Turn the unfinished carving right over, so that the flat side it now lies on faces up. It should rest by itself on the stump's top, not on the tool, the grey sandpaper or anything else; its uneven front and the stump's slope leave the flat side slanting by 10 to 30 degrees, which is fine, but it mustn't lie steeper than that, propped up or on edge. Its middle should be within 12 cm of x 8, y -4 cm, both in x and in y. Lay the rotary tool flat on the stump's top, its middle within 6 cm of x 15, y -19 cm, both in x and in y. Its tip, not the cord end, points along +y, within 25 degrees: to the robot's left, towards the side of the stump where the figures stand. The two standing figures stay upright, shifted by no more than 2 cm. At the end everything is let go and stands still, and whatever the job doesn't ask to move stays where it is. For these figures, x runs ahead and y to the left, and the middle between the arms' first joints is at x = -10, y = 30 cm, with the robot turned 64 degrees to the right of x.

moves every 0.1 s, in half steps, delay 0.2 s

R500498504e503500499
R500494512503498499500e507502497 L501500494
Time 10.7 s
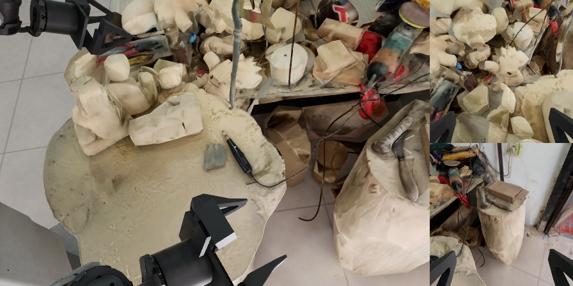C560 R504615280581537545550497413089e364603205 L439615388567562541553499415089e301603333

R500486531507496497500e515504498 L501500494
R500476547509494496500e526508495 L503500495
R498468562514490497500e537510492 L502500497
R496462572516488496500e545512492
R494458580516488496500e553514490
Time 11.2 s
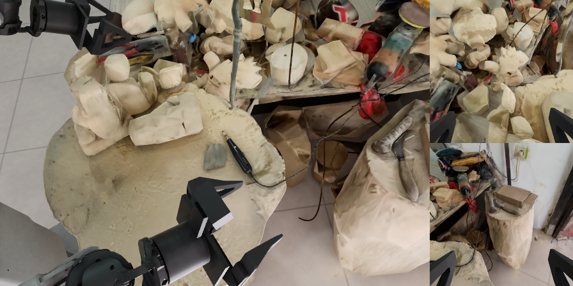C560 R502611290579533552554504416089e368605204 L439615388567562541553499415089e301603333

R488456591518486497500e560514489
R481452594520484498500e566512488
R477454593519482500500e571512487
R469458591518482501500e577510485
R463464589517482503500e579506485
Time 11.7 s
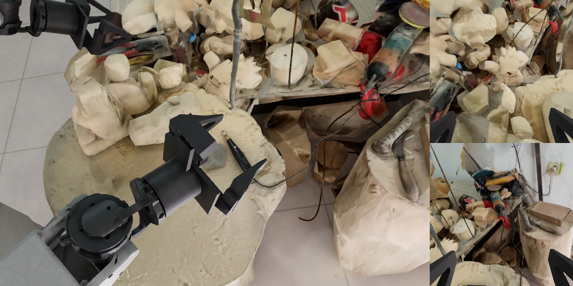C560 R496601314570523567565518426089e382607202 L439615388567562541553499415089e301603333

R456470585516482505500e582504484
R450478580513482505500e585500483
R446488570509480508500e589496481
R445498560505482510500e590492482
R447510550503484511500e591488480
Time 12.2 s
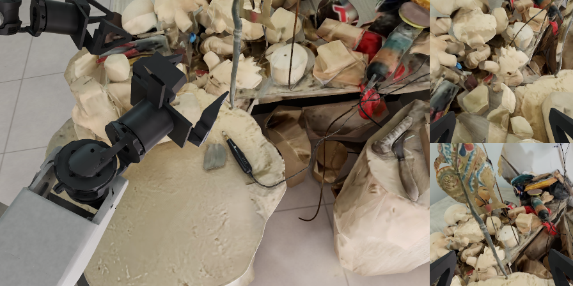C560 R481596337555518581574534442089e401608199 L439615388567562541553499415089e301603333

R446520540499484513500e589484481
R450532526495486513500e587480480
R454540514490488513500e583476478
R457550505487490513500e581474478
R465556493487494513500e576470478
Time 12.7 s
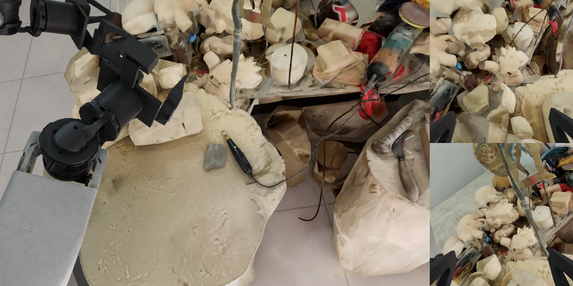C560 R464603348540527588576544452089e422605194 L439615388567562541553499415089e301603333

R473562484486496512500e573468476
R479566473481496512500e567466477
R486564466479498511500e562466479
R490560462480500509500e557466478
R496558460483500509500e549468480
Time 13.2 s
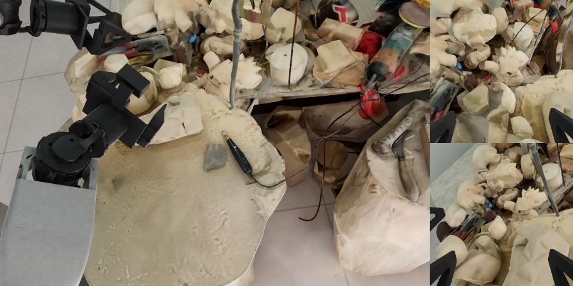C560 R453621344530545584572548449089e438598190 L439615388567562541553499415089e301603333

R500554458484502507500e542470481
R502548457483504506500e536472482
R504540463485502505500e532476486
R506528471489502503500e523480488
R508522475492504502500e517484491
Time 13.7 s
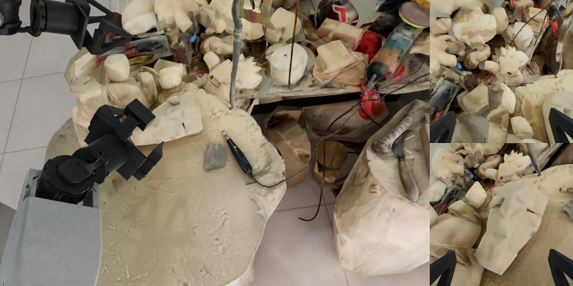C560 R450635334526559576567545442089e448591186 L439615388567562541553499415089e301603333

R505512484e509490493
R504502493e505496496
R504500498
hold
hold
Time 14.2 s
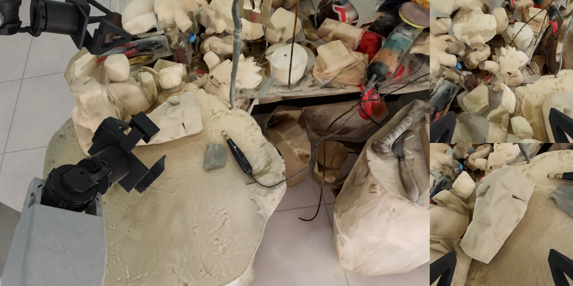C560 R451638331527562574566544439089e452590187 L439615388567562541553499415089e301603333

hold
R498508520489496510500
R494516541478492522500
R495512562476490525500
R499500572481492524500
R497498547490494513500
R494504536491496511500
R493514526485496514500
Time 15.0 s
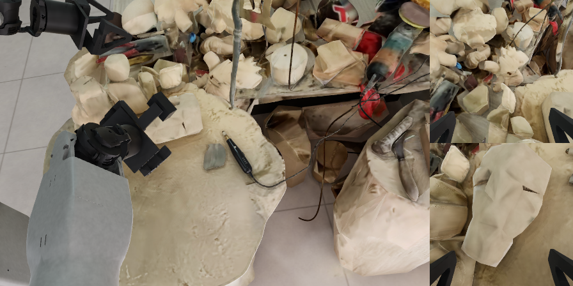C560 R450642341509578561561544435089e455593199 L439615388567562541553499415089e301603333

R493514531486494515500
R496498535494494510500
R500500523494498506500
R498508515492498505500e520494528
R496514511491498504500e526490527
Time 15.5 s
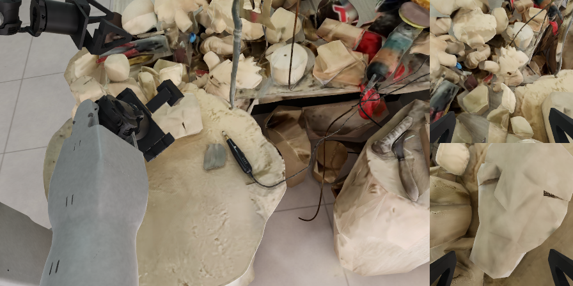C560 R449645346499585553559543432089e457595209 L439615388567562541553499415089e301603333

R502508513492498502500
R507502516493498503500
R501506514494498506500
R497504510e516492516
R494500506e515490509
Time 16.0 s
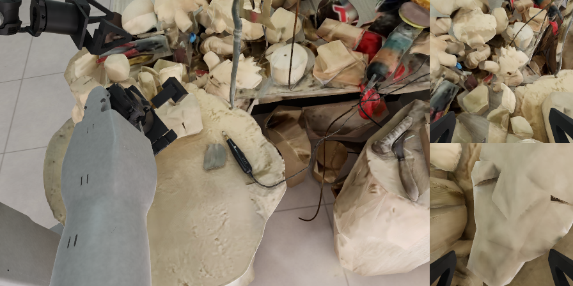C560 R449648348494589546559540430089e460594215 L439615388567562541553499415089e301603333

R501498503
hold
hold
hold
hold
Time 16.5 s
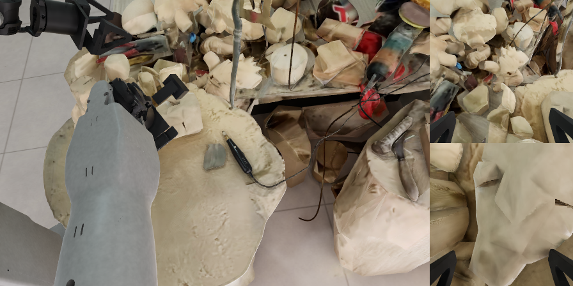C560 R449648349494589545559540430089e462593217 L439615388567562541553499415089e301603333

hold
R496508507
R493514512497498501500
R496524514493498500500
R493534512490496501500e521490536
R488542509489496503500e527484537
R489548507488496504500
R500500500500500500500
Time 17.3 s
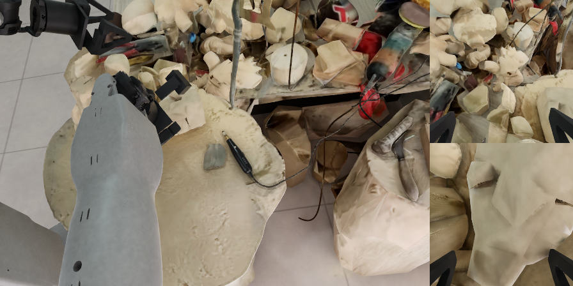C560 R451648353495590543560537429089e464592221 L439615388567562541553499415089e301603333

R500500500500500500500
R491500499
R495498501
R495494501
R496496502
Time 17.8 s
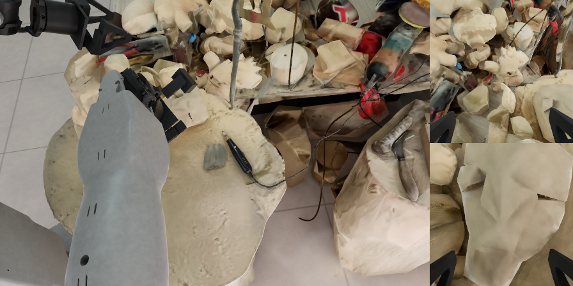C560 R452649352496591542560536428089e465592222 L439615388567562541553499415089e301603333

R499496502
R499496502
R488488497498494511500
R475482492498490522500
R479486497499490521500
R494494499499494513500e535472507
R491498499497494512500e538470511
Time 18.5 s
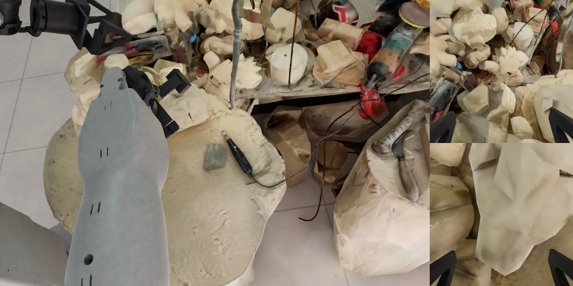C560 R447647351482590540559542431089e466591222 L439615388567562541553499415089e301603333

R506494501499496506500
R516492508
R504500500
hold
hold
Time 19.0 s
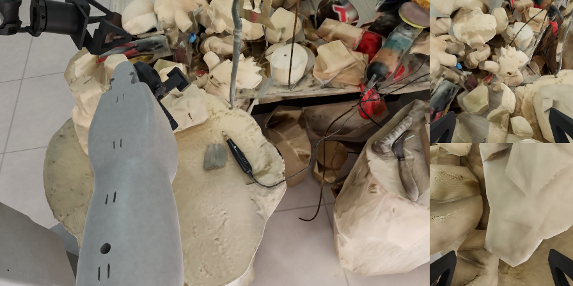C560 R446646351475589539558546433089e470588223 L439615388567562541553499415089e301603333

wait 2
R507512500497500498500
R511522497494500499500
R509528501493500500500
R502524508493498500500e514490527
R495524513491498499500e516488535
R497520517491498499500
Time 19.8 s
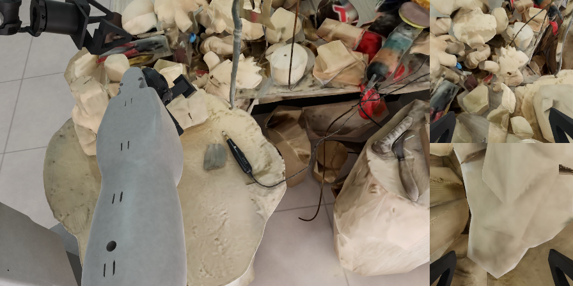C560 R447653349475591534559542430089e470587225 L439615388567562541553499415089e301603333

R500514519
R497514512
R503510502505500484500
R511508497510502468500e513488489
R509504493514502464500e519482484
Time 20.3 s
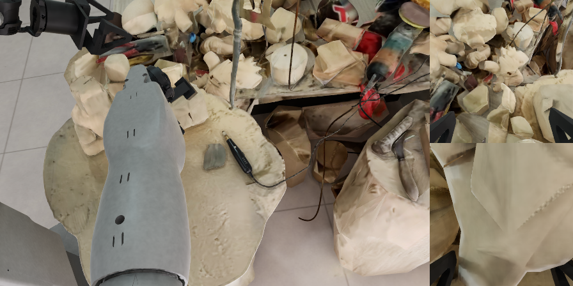C560 R448657352480593531561537429089e472586229 L439615388567562541553499415089e301603333

R515502490514500464500
R527498493517500464500
R524502491517500464500
R522506487516500465500
R515508486518500466500
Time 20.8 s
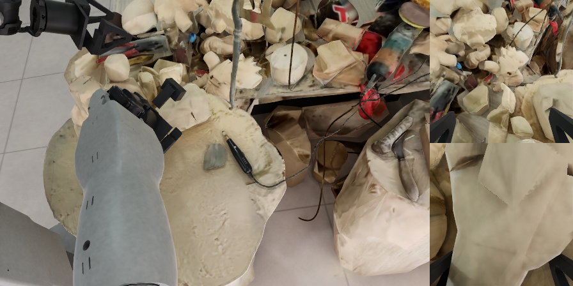C560 R452658351510589545571525434089e473585225 L439615388567562541553499415089e301603333

R513506487518498466500
R513504487518496466500
R514500488520496467500e469520463
R515496490520496470500e460526457
R502506485512500484500
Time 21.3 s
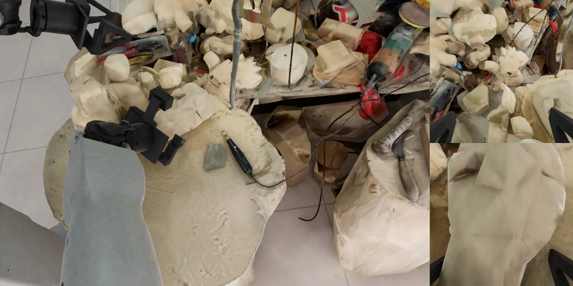C560 R457658349535572560580511440089e471586219 L439615388567562541553499415089e301603333

R496510484510498487500
R508500491516494477500
R514494497514496480500e465520469
R514498492513496482500e456526464
R507500488519496476500e458524465
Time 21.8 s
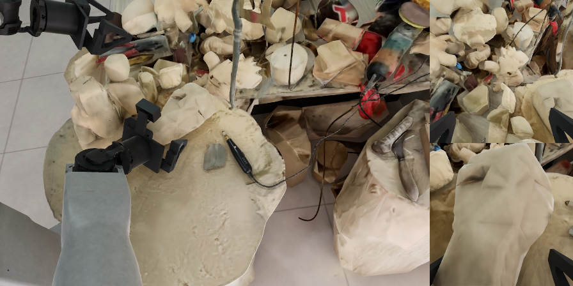C560 R459657348544556571583504445089e466589213 L439615388567562541553499415089e301603333

R491516480509496485500
R493520484
Re491504495
R509492505e493504496
R501496503
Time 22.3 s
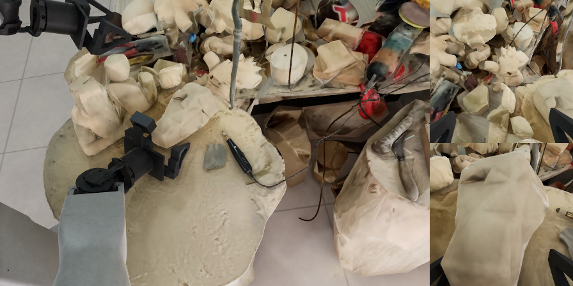C560 R459658346548545575585499447089e460592208 L439615388567562541553499415089e301603333

R492502498
R496500500
hold
hold
hold
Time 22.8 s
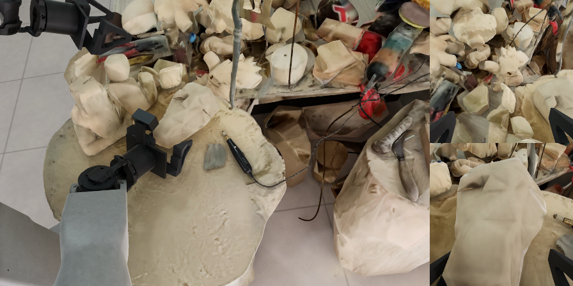C560 R460657346548544576585499447089e460593208 L439615388567562541553499415089e301603333

hold
hold
hold
R500500500500500500460
R500500500500500500460
R500500500500500500460
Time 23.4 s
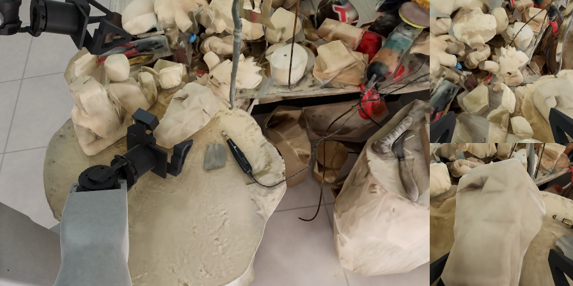C560 R460657346548544576585499447074e460593208 L439615388567562541553499415089e301603333

R500500500500500500460
R500500500500500500460
R500500500500500500460
hold
hold
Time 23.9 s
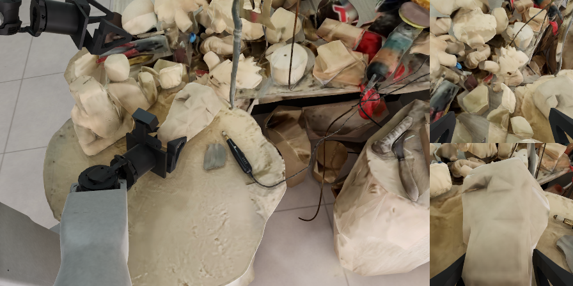C560 R460657346548544576585499447058e461592206 L439615388567562541553499415089e301603333

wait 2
R504472493499498497490
R508444486499496495490
R503430460491484476490
R505422442486474457490e522458429
R506428440482468445490e515458425
R500444437477468442490
R490466450468466437490
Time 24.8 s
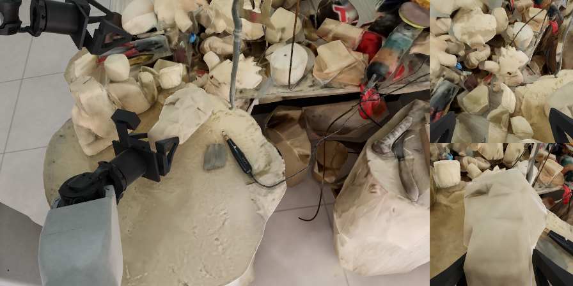C560 R460644336547542578588469464057e465585198 L439615388567562541553499415089e301603333

R501458475468464429490e522468478
R515454495469464423490e523474493
R512464491469466420490
R503474490465464423490
R511464497465462418490
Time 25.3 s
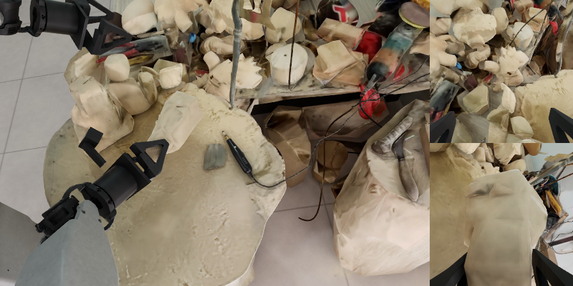C560 R456640325546541579556418510057e471577191 L439615388567562541553499415089e301603333

R516458500461460409490
R517456499459456401490
R511454493457452393490e514474488
R504458481448448380490e509476477
R511456474442444363490e502476469
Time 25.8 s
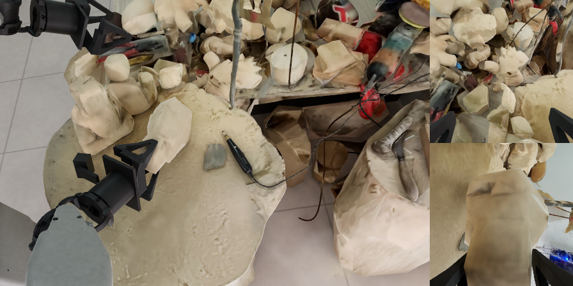C560 R455637325542540582507409541056e478570193 L439615388567562541553499415089e301603333

R518448474437438345490e499476460
R522442471433432329490e497474454
R528440465427428311490e497472451
R538446464437442329490e496474456
R543450463449456348490e498478461
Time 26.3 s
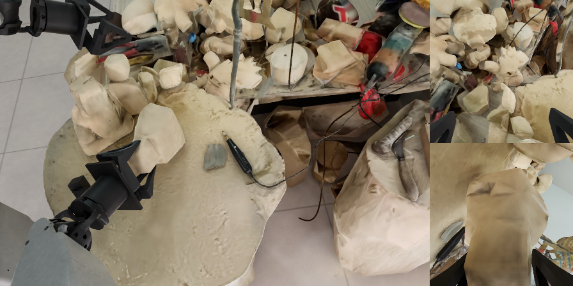C560 R450636324533540585461423551056e479568191 L439615388567562541553499415089e301603333

R548454466459468370490e496480467
R549456473472480395490e498484476
R544460482484490422490e499488483
R526464492493494454490
R508478502501498487490
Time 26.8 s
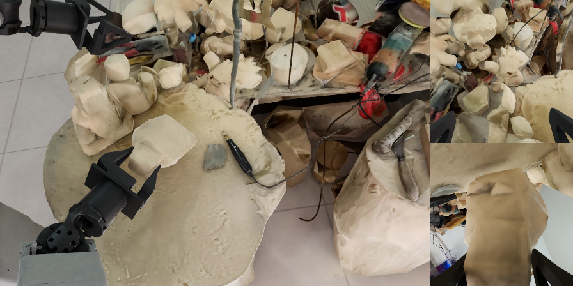C560 R455633319540538583419473551056e478566187 L439615388567562541553499415089e301603333

R499486506
R500486507
R500486507
R500486507
R500486507
R500488507
R501492505
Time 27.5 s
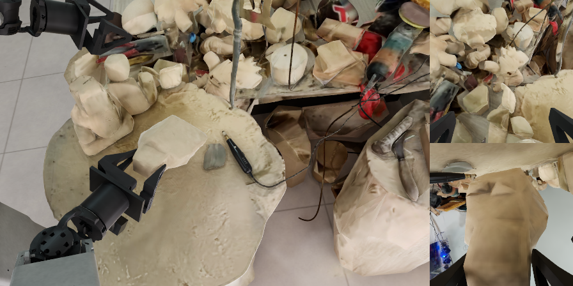C560 R456631318542536583417478551056e478565186 L439615388567562541553499415089e301603333

R502494504
R501496503
hold
hold
hold
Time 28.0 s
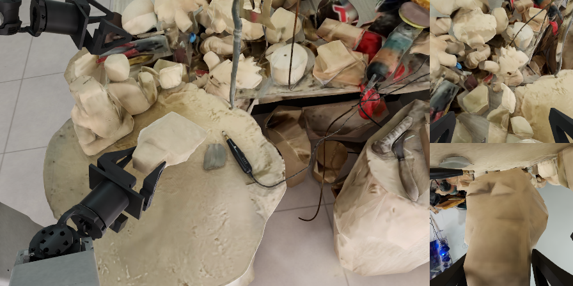C560 R456630319542535584417478551056e478565185 L439615388567562541553499415089e301603333

R496514488
R491530476
R487542464495498501490e462514458
R483546455488494504490e456512445
R478544443484492507490e458500438
R478546435479494508490
R481542442475492511490
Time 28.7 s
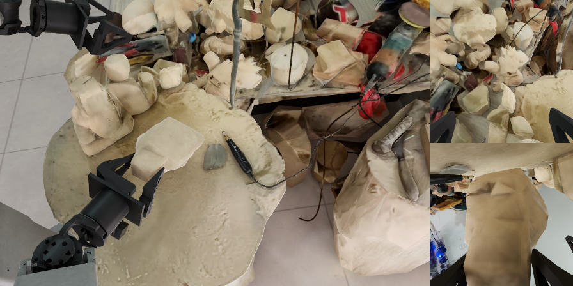C560 R453635314538537585415478548056e473566180 L439615388567562541553499415089e301603333

R489538452472492511490e477484456
R489542452467490513490e475488457
R482552440461492514460
R477550444469496512460
R483548455473494510460e477502477
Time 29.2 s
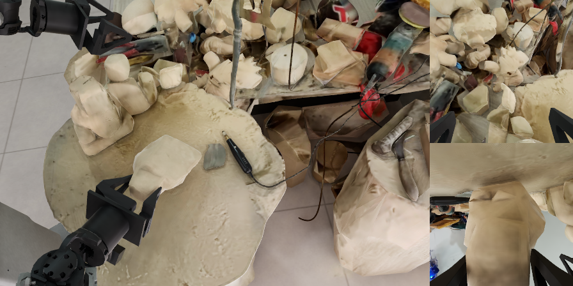C560 R451638307527555579412481543054e469563171 L439615388567562541553499415089e301603333

R490544462472494509490e474506477
R486552454469494512490
R480552451472496511490
R488546458476496509490
R494538468478496505490e486506492
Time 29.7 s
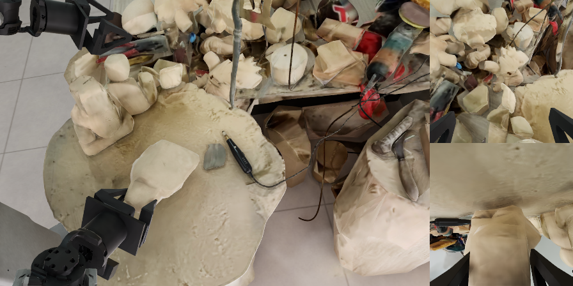C560 R449643302520567571410483541053e467563168 L439615388567562541553499415089e301603333

R494538468478496505490e486508492
R488542465477496507490
R486538468481498508490
R490530473485500505526
R491528476488500504526
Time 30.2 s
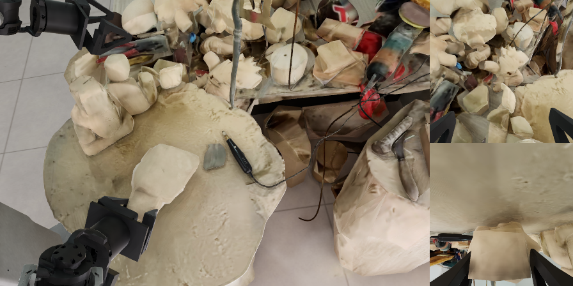C560 R449646300516575565409485539053e466563168 L439615388567562541553499415089e301603333

R492526479491500504523
R493516484495500504506
R495516485495500504500
R496512488
R495508492
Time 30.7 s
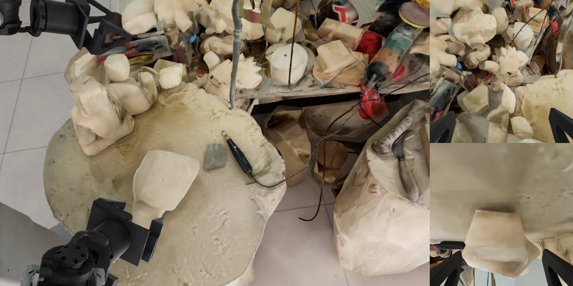C560 R448649298515577562409486540077e466563168 L439615388567562541553499415089e301603333

R496504495
R499502497
hold
hold
hold
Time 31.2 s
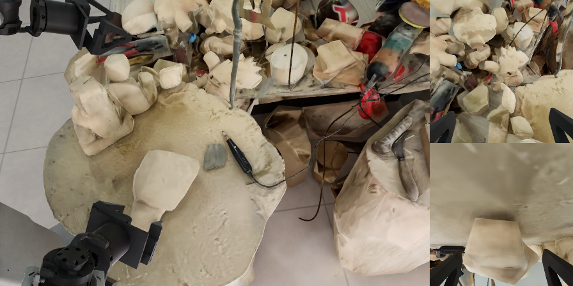C560 R448650297514578561409485540077e466562166 L439615388567562541553499415089e301603333

R497470482
R492438463
R502426466499510506468
R516436477496522511468
R540458508494542522481
R549476527492554533500
R532486533497536521500
